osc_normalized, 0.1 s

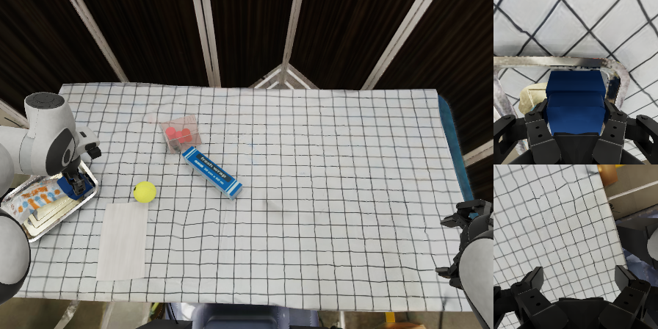R 301 -382 307, 0 0 -100, -95 31 0, 85. L 474 522 44, -29 28 -92, -70 -71 0, 59. Camera 237 -11 849, 37 1 -93, 4 -100 0

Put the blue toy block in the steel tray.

[0.000, 0.000, 0.000, 0.000, 0.000, 0.000, -1.00, 0.000, 0.000, 0.000, 0.000, 0.000, 0.000, 0.57]
